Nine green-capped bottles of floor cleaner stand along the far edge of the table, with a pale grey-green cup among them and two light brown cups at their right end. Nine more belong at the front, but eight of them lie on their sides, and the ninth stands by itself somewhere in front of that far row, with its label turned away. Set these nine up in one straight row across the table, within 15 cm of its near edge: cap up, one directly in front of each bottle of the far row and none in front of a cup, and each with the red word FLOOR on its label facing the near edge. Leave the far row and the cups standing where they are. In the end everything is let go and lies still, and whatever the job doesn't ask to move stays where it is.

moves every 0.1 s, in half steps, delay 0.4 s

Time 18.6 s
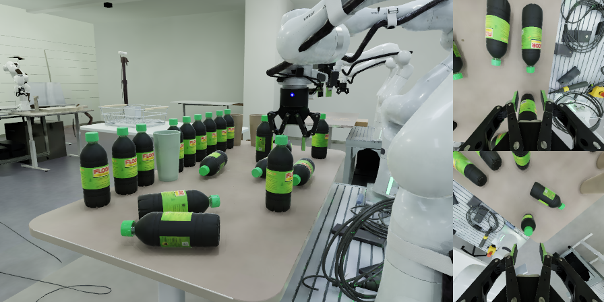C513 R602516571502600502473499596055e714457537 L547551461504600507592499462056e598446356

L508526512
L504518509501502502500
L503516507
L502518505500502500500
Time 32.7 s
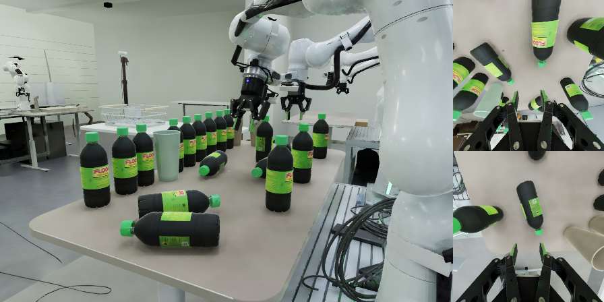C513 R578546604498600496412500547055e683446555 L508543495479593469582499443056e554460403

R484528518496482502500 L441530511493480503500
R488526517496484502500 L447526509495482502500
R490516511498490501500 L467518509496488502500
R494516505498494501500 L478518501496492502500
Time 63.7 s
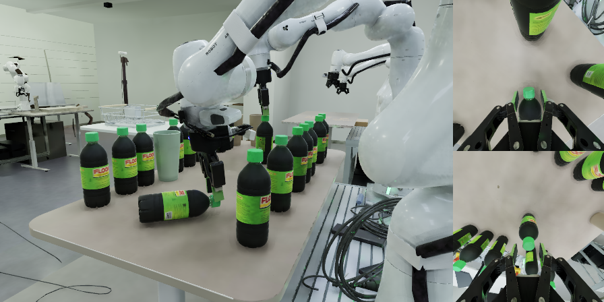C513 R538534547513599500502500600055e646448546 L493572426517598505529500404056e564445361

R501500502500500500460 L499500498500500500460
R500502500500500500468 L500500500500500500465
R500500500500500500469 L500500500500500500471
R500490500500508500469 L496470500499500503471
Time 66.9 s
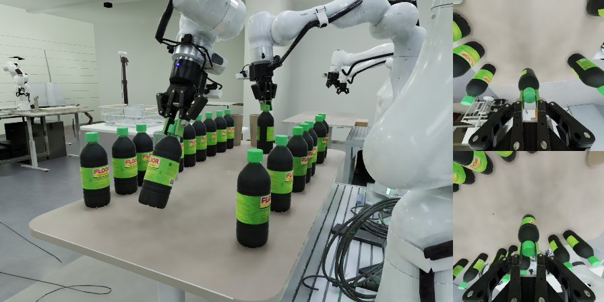C513 R538527547509599491571500570031e650446546 L467531425481592465587499451028e566445368

R498494501 L500494500
R500496500 L497494499
L497494499
L499496498
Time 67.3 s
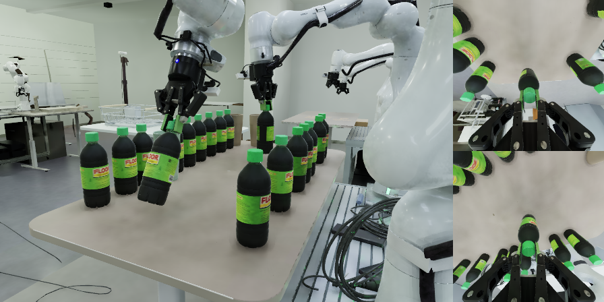C513 R538527547509599491572500570031e650446546 L466530425481592465588499452028e566445369

hold
hold
hold
hold
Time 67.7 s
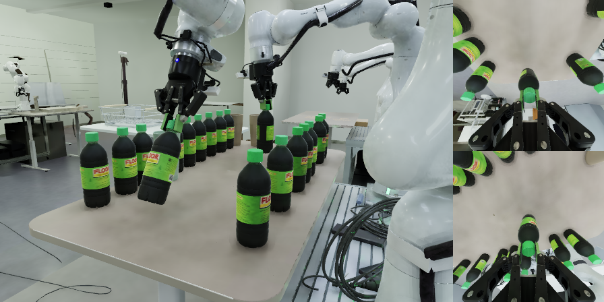C513 R538526547509599491572500569031e650446546 L466530425482592464588499453028e566445369

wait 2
R513500494500516500490 L516498497504484498490
R525500487500530500490 L533498496507468497490
R534500482499534503490 L547498496508464494490
R531502481499534503490 L545498497509464496490
R530504484499534503490 L544500495509462496490
R530504484500534500490 L544500495510464498490
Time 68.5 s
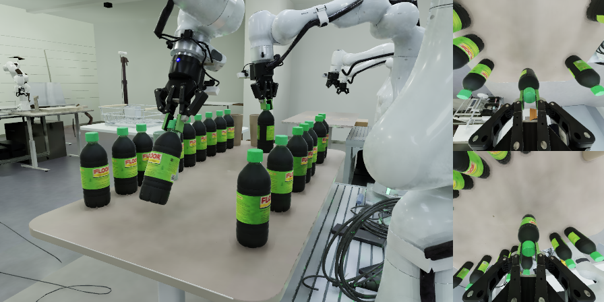C513 R541526546509599491579499561031e653446545 L469529424486592464593500463028e566445368

R530502484500534500490 L544500495510464498490
R530502484498536501490 L545500497510464498490
R528504485499536503490 L544500495510464498490
R530504484499534503490 L542500496509464500490
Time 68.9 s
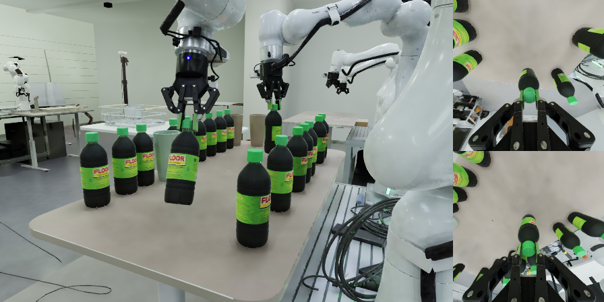C513 R548526543505599489593499536031e663444543 L479529423498595469600499493028e568444365

R529502482501534502490 L545500497511462500490
R528502485499534503490 L544502495511462500490
R531504486501534502490 L544502495512464501490
R530504484498534501490 L543502498511464504490
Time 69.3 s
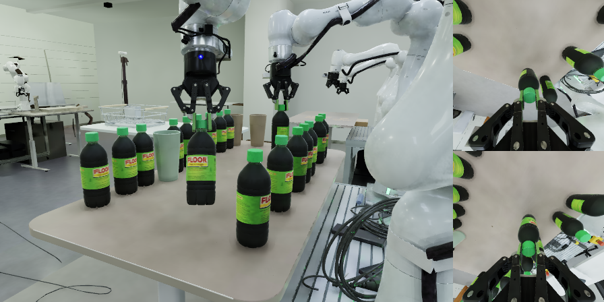C513 R554526539502599489599499510031e672444541 L487529422506597476598499520028e571444359

R530502484500534500490 L545502497511464504490
R526502486499536503490 L542502496510464502490
R529502487501536502490 L542502496511464504490
R530504484499534503490 L542502496509462505490
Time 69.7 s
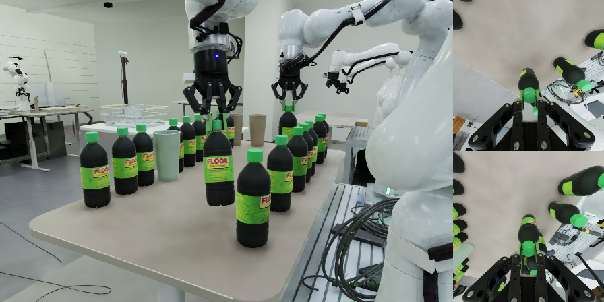C513 R560527537499599489599500488031e680445538 L495528421510598484590498543028e575444352

R528504485498534501490 L544502491509462505490
R525504488499534503490 L542504492509464505490
R527504488501534502490 L540504491510464507490
R526504486501536502490 L542504490508464507490
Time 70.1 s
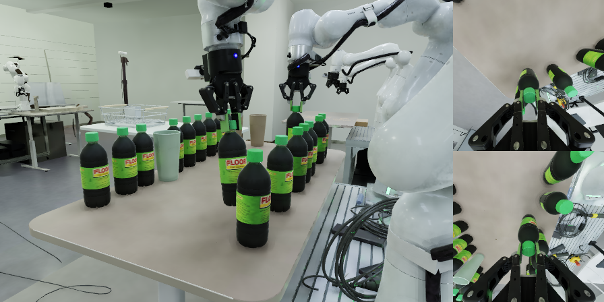C513 R566527534496599490593500463031e689447534 L503528420510599492575498566028e582446343

R527506488498536501490 L541506488508464507490
R524506491498534501490 L539506489508462507490
R523508492501534502490 L538510492508462507490
R522510490501534502490 L536510492506464508490
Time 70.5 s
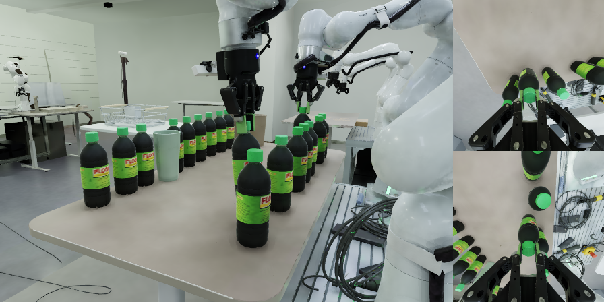C513 R572528532493599492580501440031e697450530 L511529417506600499555497584028e591450334

R519514494499534503490 L532516499506464508490
R515516500499532503490 L529518502506466508490
R507510501501520502490 L518514505504478505490
R503512497500510500490 L508514503502490504490
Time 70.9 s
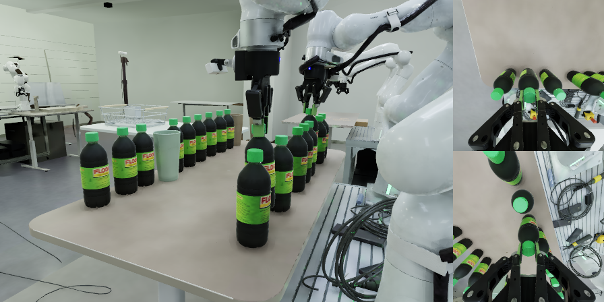C513 R578530529491599494559501420031e704454525 L519530414499600504527497596028e603456327

R497514499498506501490 L502514504503494501490
R498518501498506501490 L502520505
R497516499 L504516505503496501490
R497512497498504501490 L504512505503494501490
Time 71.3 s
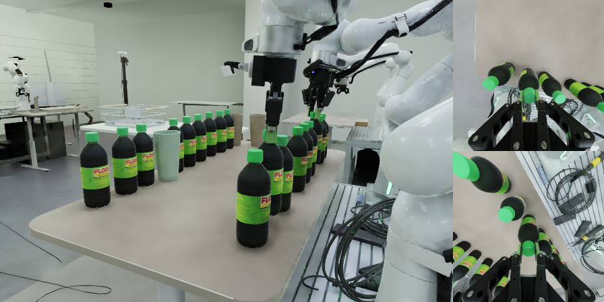C513 R580532529490599496549501413031e707457522 L522533414495600504514496599028e609459325

R497512499499506503490 L504514505503494501490
R497514499 L504516505503494501490
R497508499 L502510505
L502502504
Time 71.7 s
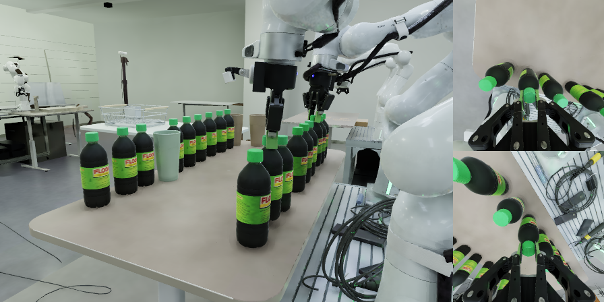C513 R581536530491599496546501411031e707457521 L523536414494600504511497599028e610459325

L502498504
hold
L502500504
hold
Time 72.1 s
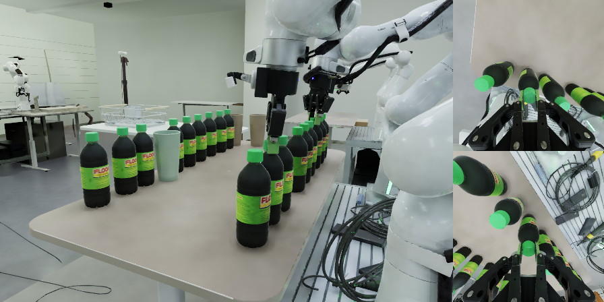C513 R581537530490599497544502410031e707457521 L523538414493600504508497600028e611459325

hold
hold
hold
hold
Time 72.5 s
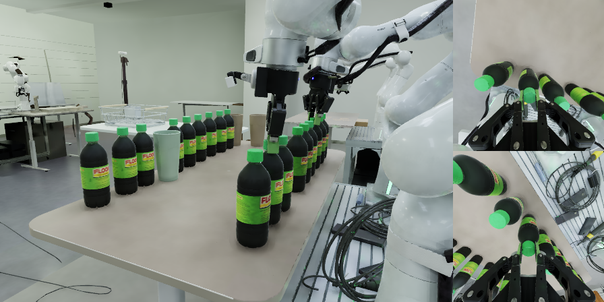C513 R580537529490599496544501410031e707457521 L523538414493600504508496600028e611459325

R500500500500502500525 L500498500500500500528
R500500500500502500525 L500498500500500500528
R500498500500500500525 L500498500500500500528
R504500500499500498516 L502500499499500498521
R504458500499500498507 L502460499499500498513
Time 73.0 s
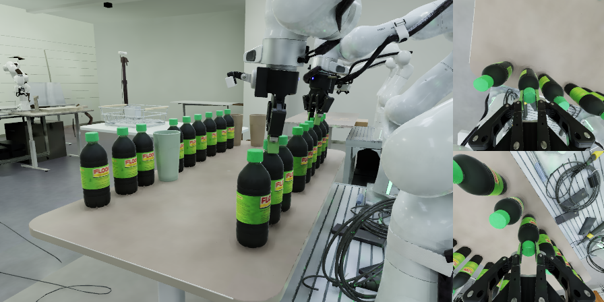C513 R580537530489599496544501410031e707457521 L523538414493600505508496600028e611459325

R502414499 L500414500
R503384501 L501384497
R503392503e494504483 L504390498
R502442504e492500486 L502442499
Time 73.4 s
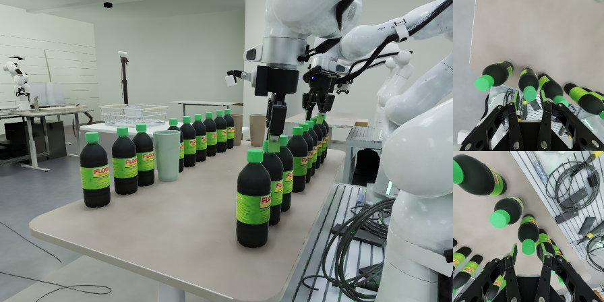C513 R580535529489599495544501410056e707457521 L523536415493600506508495600056e611460325

R502484504 L500482500
R502512499 L498510501
R499506498 L499504503
L498500501
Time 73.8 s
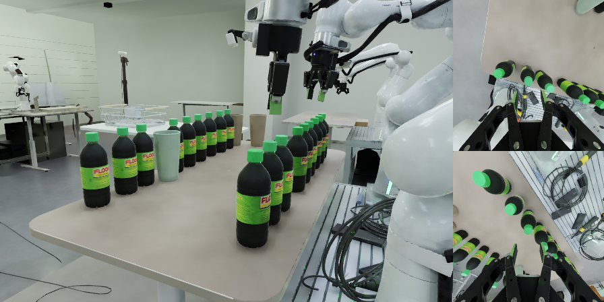C513 R580514530490599495544501410056e708458519 L523515414493600505508495600056e611460325

hold
hold
hold
hold
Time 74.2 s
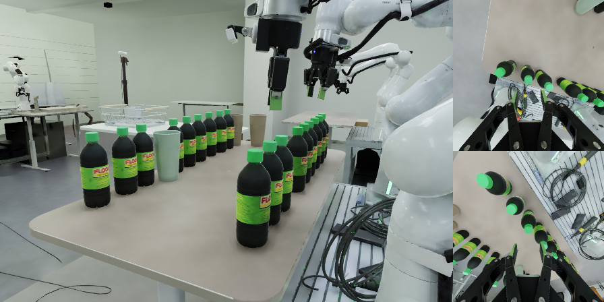C513 R580515529490599496544501410056e707458519 L523516414493600505508495600056e611459326

hold
hold
hold
hold
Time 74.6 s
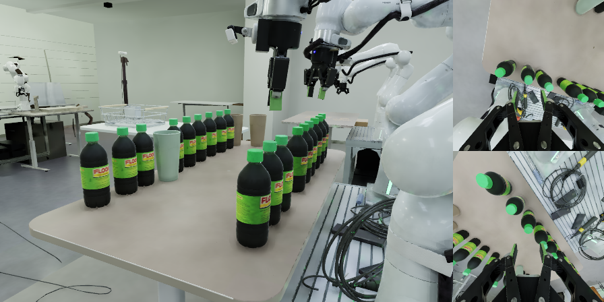C513 R580515529490599496544501410056e707458519 L523516414493600505508496600056e611459326

hold
hold
hold
hold
